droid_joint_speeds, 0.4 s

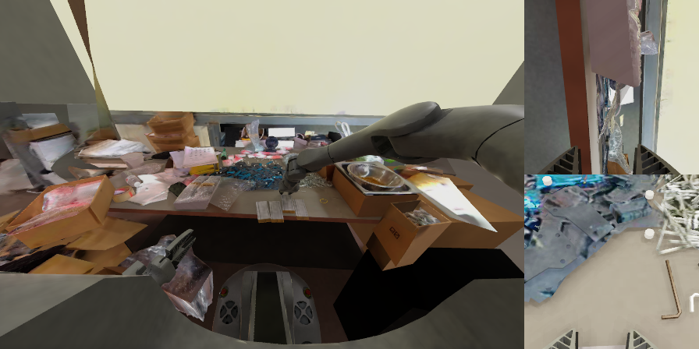R joints 12 -21 -133 -75 148 -6 -37, 473 -117 18, 57 -1 -82, -4 -100 -1, 35. L joints 114 -1 -43 -95 -77 59 -37, 160 323 30, 94 -33 0, 0 0 100, 38. Base. Camera -236 23 564, 86 0 -51, 0 -100 0

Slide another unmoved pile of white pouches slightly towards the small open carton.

[0.04, -0.07, -0.02, -0.21, -0.01, 0.11, -0.07, 0.70, 0.00, 0.00, 0.00, 0.00, 0.00, 0.00, 0.00, 0.67, 0.000, 0.000, 0.000]
